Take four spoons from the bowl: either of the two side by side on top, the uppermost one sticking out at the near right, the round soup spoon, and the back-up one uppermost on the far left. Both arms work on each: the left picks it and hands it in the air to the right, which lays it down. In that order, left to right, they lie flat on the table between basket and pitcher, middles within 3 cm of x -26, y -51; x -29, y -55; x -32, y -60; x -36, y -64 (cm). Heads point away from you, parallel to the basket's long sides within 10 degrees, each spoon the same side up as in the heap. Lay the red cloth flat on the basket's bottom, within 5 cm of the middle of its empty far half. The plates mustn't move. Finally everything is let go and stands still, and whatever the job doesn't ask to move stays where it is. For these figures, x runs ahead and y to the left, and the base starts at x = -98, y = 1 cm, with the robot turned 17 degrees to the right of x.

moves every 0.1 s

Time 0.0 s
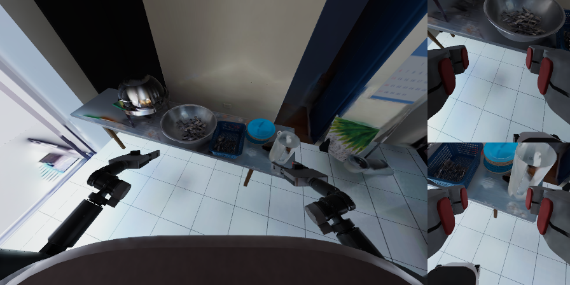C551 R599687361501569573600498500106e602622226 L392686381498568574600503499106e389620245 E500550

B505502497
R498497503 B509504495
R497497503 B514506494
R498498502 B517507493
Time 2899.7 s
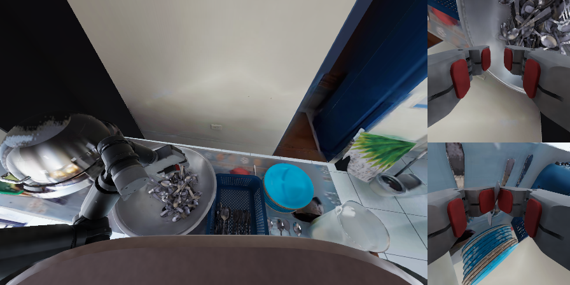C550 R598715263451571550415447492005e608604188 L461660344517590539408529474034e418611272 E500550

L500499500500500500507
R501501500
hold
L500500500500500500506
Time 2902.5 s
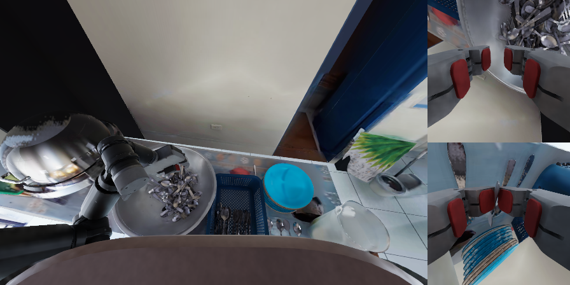C550 R598716263451571550415447492005e608605188 L461660344517590539408529474034e418611272 E500550

L500500500500500500505
hold
hold
L500499500500500500506
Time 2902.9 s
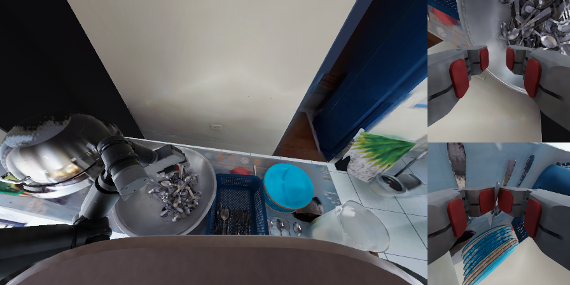C550 R598716263451571550415447492005e608605188 L461660344517590539408529474037e418611272 E500550

L500499500500500500506
hold
hold
L500499500500500500506
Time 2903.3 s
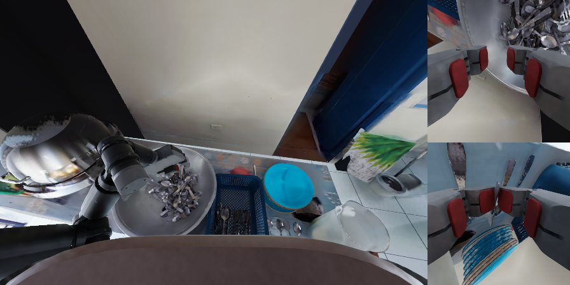C550 R598716263451571550415447492005e608605188 L461660344517590539408529474039e418611272 E500550

hold
hold
L500500500500500500506
hold
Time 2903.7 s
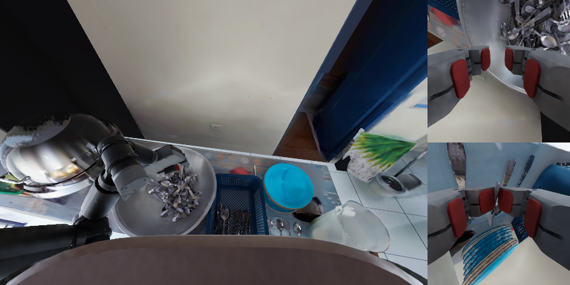C550 R598716263451571550415447492005e608605188 L461660344517590539408529474032e418611272 E500550

L500500500500500500505
L500499500500500500506
hold
hold
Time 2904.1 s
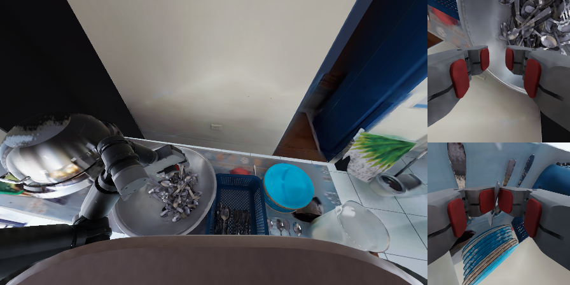C550 R598716263451571550415447492005e608605188 L461660344517590539408529474035e418611272 E500550

L500500500500500500506
hold
hold
L500499500500500500506
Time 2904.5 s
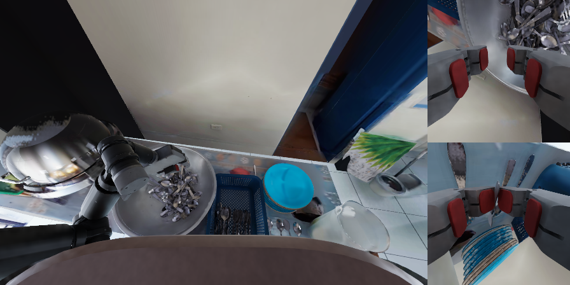C550 R598716263451571550415447492005e608605188 L461660344517590539408529474037e418611272 E500550

hold
hold
L500500500500500500509
hold
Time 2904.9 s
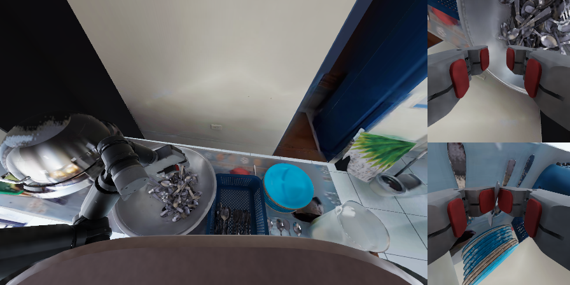C550 R598716263451571550415447492005e608605188 L461660344517590539408529474037e418611272 E500550

hold
L500499500500500500510
hold
hold
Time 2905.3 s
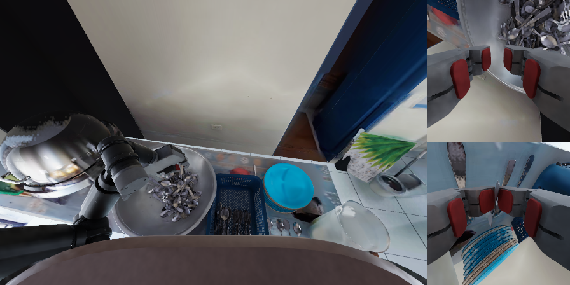C550 R598716263451571550415447492005e608605188 L461660344517590539408529474028e418611272 E500550

L500499500500500500509
hold
hold
L500500500500500500508
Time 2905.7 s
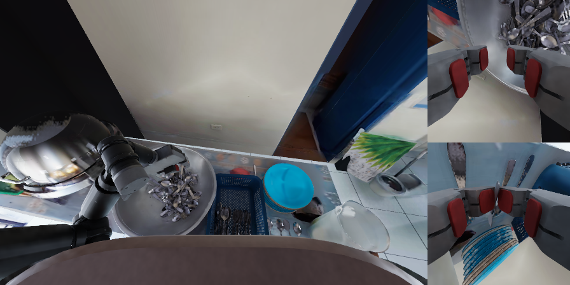C550 R598716263451571550415447492005e608605188 L461660344517590539408529474039e418611272 E500550

hold
hold
L500499500500500500506
hold
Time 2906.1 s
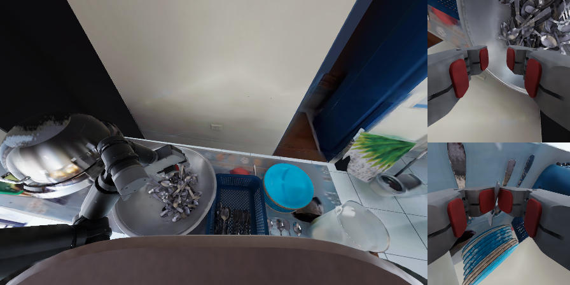C550 R598716263451571550415447492005e608605188 L461660344517590539408529474039e418611272 E500550

hold
L500500500500500500506
hold
hold
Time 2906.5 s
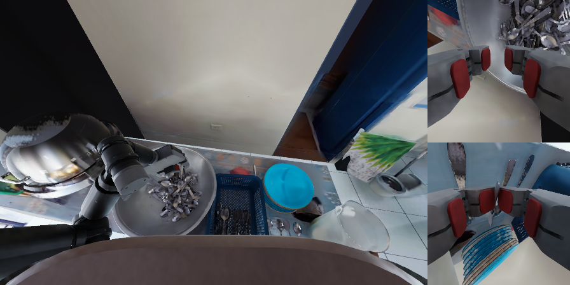C550 R598716263451571550415447492005e608605188 L461660344517590539408529474033e418611272 E500550

L500499500500500500505
L500499500500500500507
hold
L500500500500500500505
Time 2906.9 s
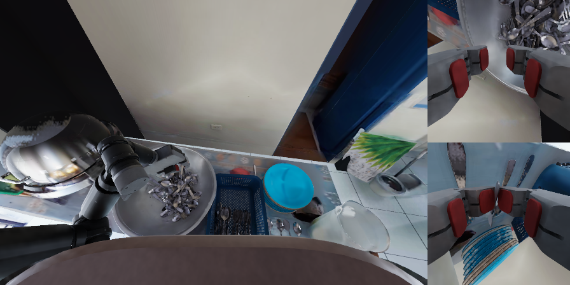C550 R598716263451571550415447492005e608605188 L461660344517590539408529474038e418611272 E500550

hold
hold
L500499500500500500505
L500499500500500500505
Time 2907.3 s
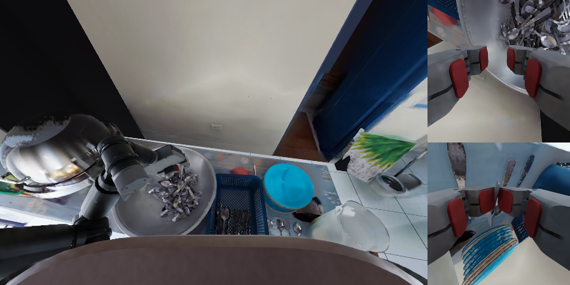C550 R598716263451571550415447492005e608605188 L461660344517590539408529474040e418611272 E500550

hold
R500501500
R500503500502501500500 L500499500500500500509
R501503501503501500500
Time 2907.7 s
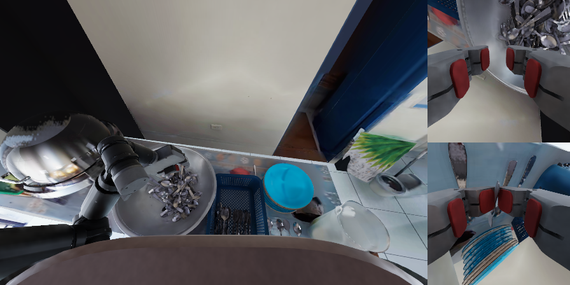C550 R598717263451571552415448491005e608605189 L461660344517590539408529474032e418611272 E500550

R500502500502501501500
R501501500502501501500 L500500500500500500511
R501502500
R500501501501501500500
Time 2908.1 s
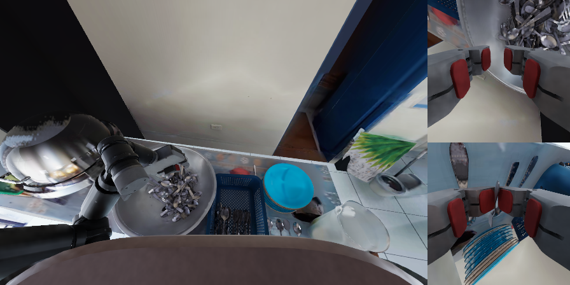C550 R598717263451569554416447491005e608606190 L461660344517590539408529474029e418611272 E500550

R500500501 L501499500500500500509
R501501500502501500500
R501502500
R501502500501502500500 L500499500500500500506
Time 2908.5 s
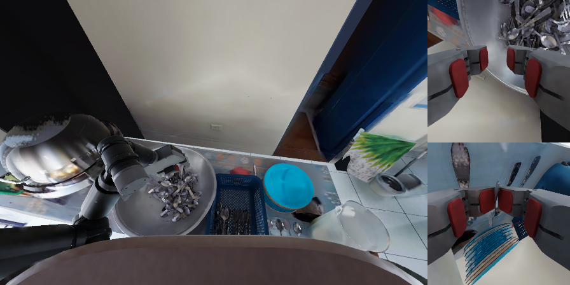C550 R599718263452568556415448491005e608607191 L461660344517590539408529474039e418611272 E500550

R500501501502502500500
R500502500
R501502500502501501500 L500500500500501500506
L500500500500501500506
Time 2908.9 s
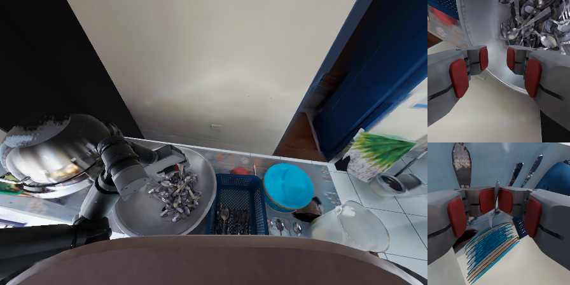C550 R599719263453566559415447491005e608608192 L461660344517590539408529474035e418611272 E500550

hold
L500499500500500500505
L500499500500500500506
hold
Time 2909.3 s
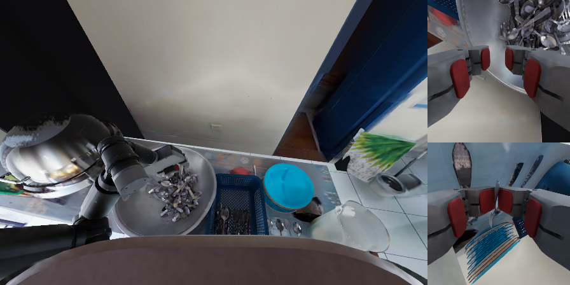C550 R599719264453566559416447491005e608608192 L461660344517590539408529474033e418611272 E500550

hold
L500499500500500500507
hold
hold
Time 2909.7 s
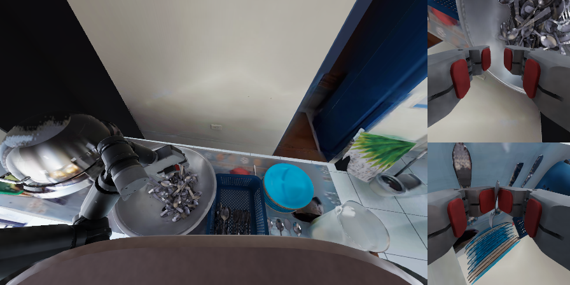C550 R599719263453566559416447491005e608608192 L461660344517590539408529474034e418611272 E500550

L500500500500500500509
hold
hold
L500499500500500500508
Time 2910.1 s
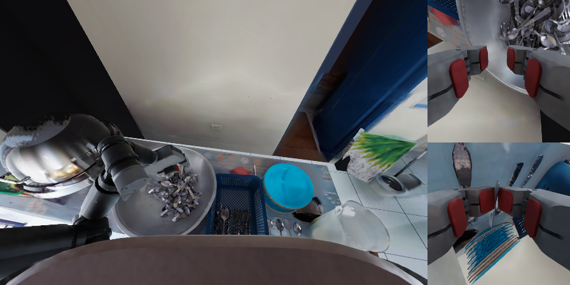C550 R599719263453566559416447491005e608608192 L461660344517590539408529474039e418611272 E500550

hold
hold
L500500500500500500507
hold
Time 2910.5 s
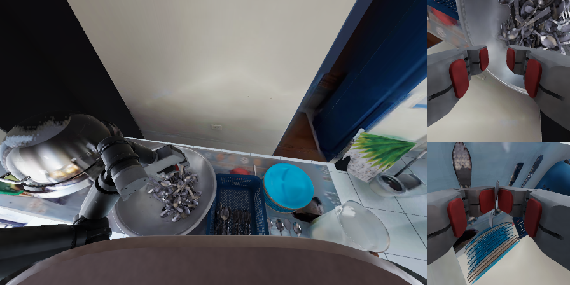C550 R599719263453566559416447491005e608608192 L461660344517590539408529474034e418611272 E500550

hold
L500499500500500500508
hold
hold
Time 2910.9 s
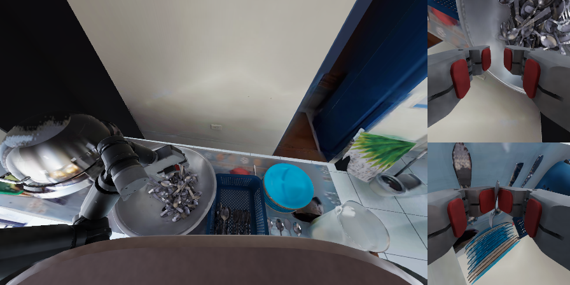C550 R599719263453566559416447491005e608608192 L461660344517590539408529474034e418611272 E500550

L500500500500500500508
R500500500
R500501501
L500499500500500500509
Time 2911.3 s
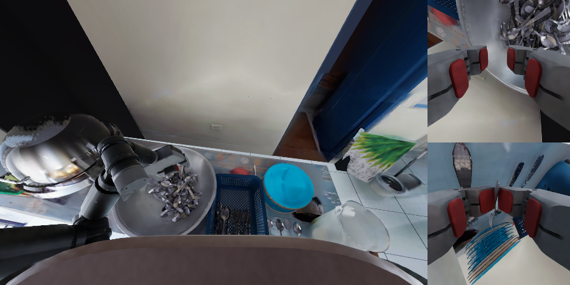C550 R599719264453566559416447491005e608608192 L461660344517590539408529474039e418611272 E500550

R500500500
R500501499
R500501500 L501499500500500500508
R500501500
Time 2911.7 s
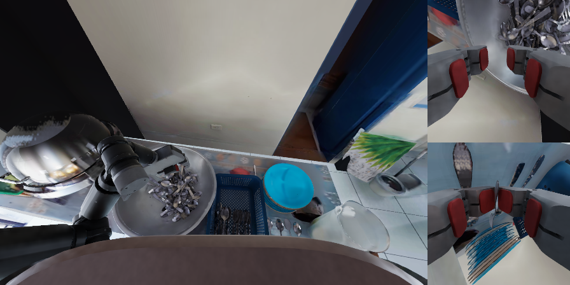C550 R599720264453566559416447491005e608608193 L461660344517590539408529474034e418611272 E500550

R500501500
R500501500 L500500500500500500506
R500502500
hold
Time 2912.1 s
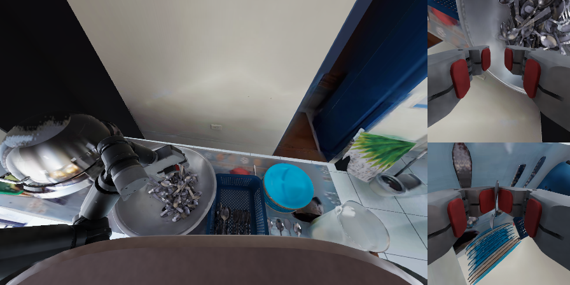C550 R599721264453566559416447491005e609609193 L461660344517590539408529474031e418611272 E500550

R500501500 L500499500500500500505
R501501500
R501501500
R500501500
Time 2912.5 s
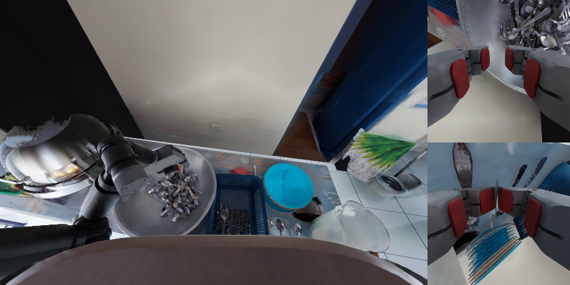C550 R599721264453565559416447491005e609609194 L461660344517590539408529474036e418611272 E500550

L500499500500500500507
hold
R500499500
R500498499 L500500500500500500507
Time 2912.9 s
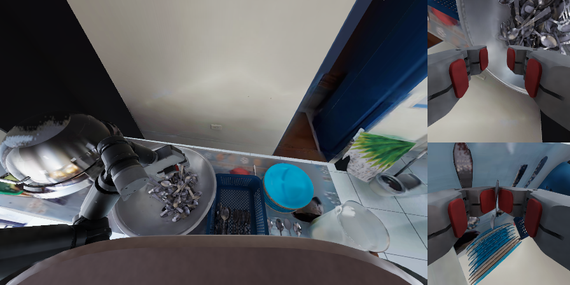C550 R599721264453565559416447491005e609609194 L461660344517590539408529474038e418611272 E500550

R500497499
hold
L500499500500500500509
hold
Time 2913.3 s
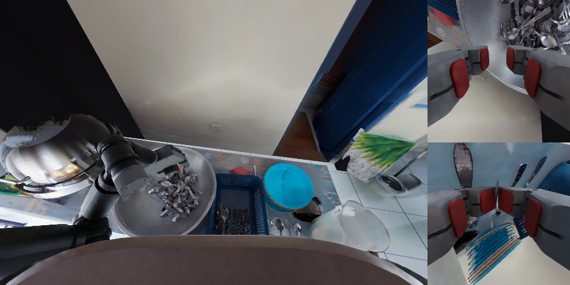C550 R599721264453565559416447491005e609609193 L461660344517590539408529474033e418611272 E500550

hold
L500499500500500500507
hold
hold
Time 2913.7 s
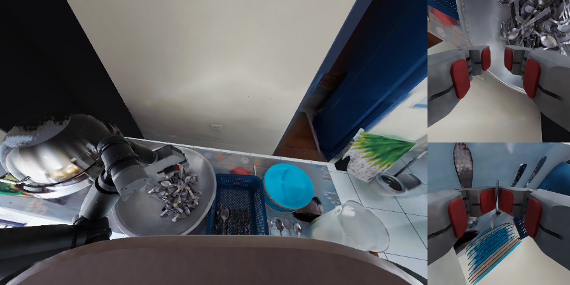C550 R599721264453565559416447491005e609609193 L461660344517590539408529474034e418611272 E500550

L500500500500500500506
hold
hold
hold
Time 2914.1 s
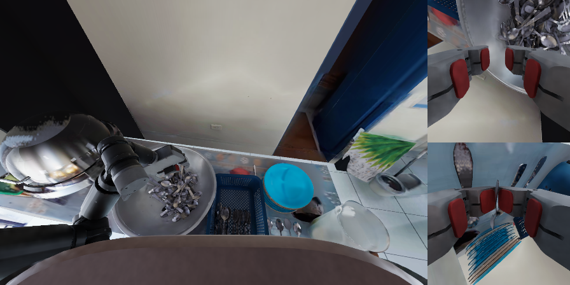C550 R599721264453565559416447491005e609609193 L461660344517590539408529474036e418611272 E500550

L500499500500500500507
hold
hold
L500500500500500500508
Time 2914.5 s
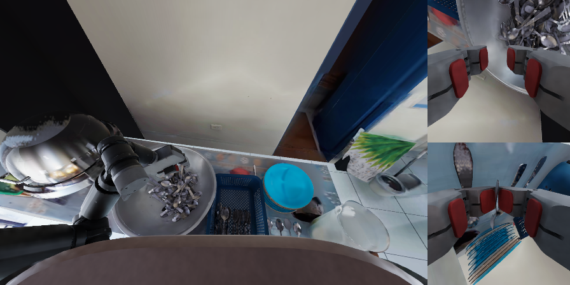C550 R599721264453565559416447491005e609609193 L461660344517590539408529474038e418611272 E500550

hold
hold
L500499500500500500509
hold
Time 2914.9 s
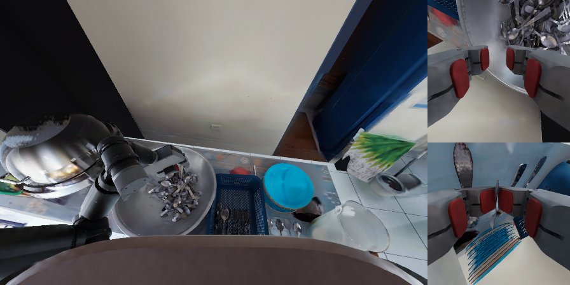C550 R599721264453565559416447491005e609609193 L461660344517590539408529474032e418611272 E500550

hold
L500500500500500500510
hold
hold
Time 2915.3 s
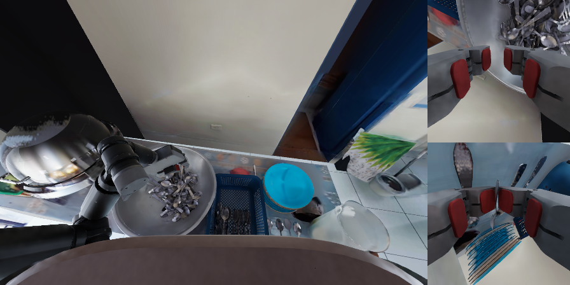C550 R599721264453565559416447491005e609609193 L461660344517590539408529474029e418611272 E500550

L500499500500500500508
hold
hold
L500499500500500500507
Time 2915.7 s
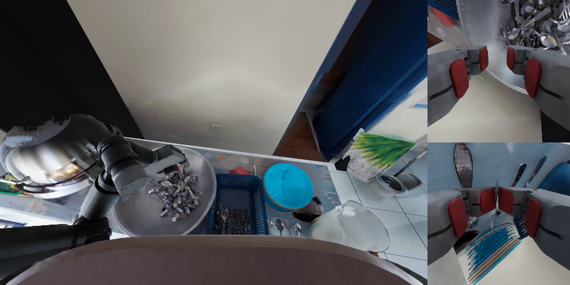C550 R599721264453565559416447491005e609609193 L461660344517590539408529474039e418611272 E500550

hold
hold
L500500500500500500506
hold
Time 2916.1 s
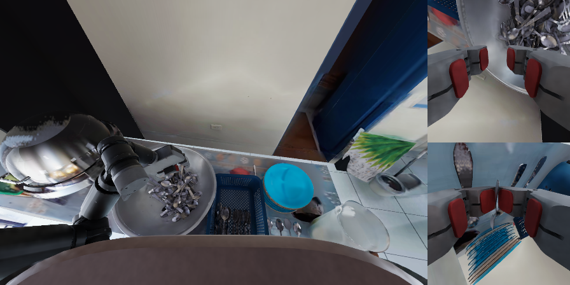C550 R599721264453565559416447491005e609609193 L461660344517590539408529474039e418611272 E500550

hold
L500499500500500500505
hold
hold
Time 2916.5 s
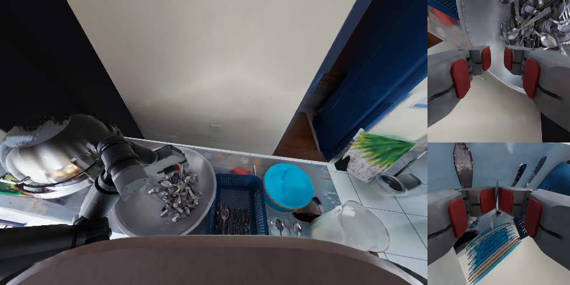C550 R599721264453565559416447491005e609609193 L461660344517590539408529474029e418611272 E500550

L500500500500500500507
R500498500500507500513
R500497500500514500513
R499497499500510493509 L500499500500500500505
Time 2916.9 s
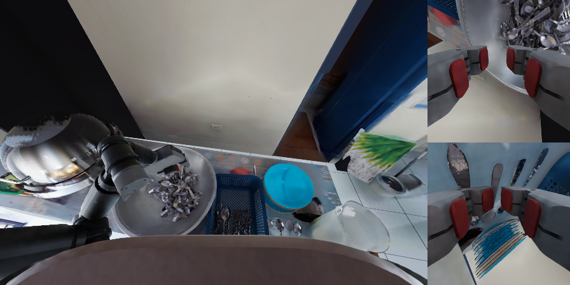C550 R599720264461566564414449500018e600607191 L461660344517590539408529474039e418611272 E500550

R499498498500503486506
R499498498500500484509
R499498498499500484506 L500500500500500500506
R500499498499501485500 L501499500
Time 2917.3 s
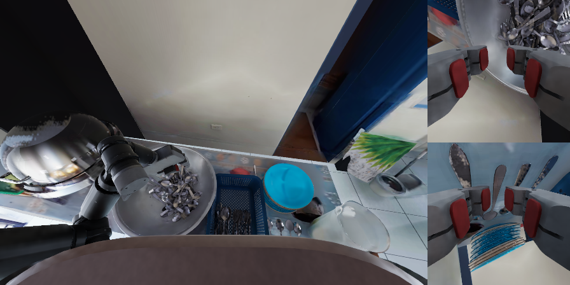C550 R599720263478574564404471501028e581601189 L461660344517590539408529474035e418611272 E500550

R500500499500501486500e466485501
R499500500500500491500e481489499 L500500500500500500505
R498499499500500498508 L500500500500500500506
hold
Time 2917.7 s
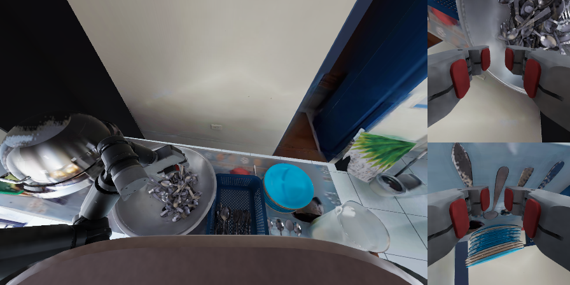C550 R599720263486576564402481501032e573598189 L461660344517590539408529474032e418611272 E500550

hold
R500500500500500499505 L500499501500500500506
hold
hold
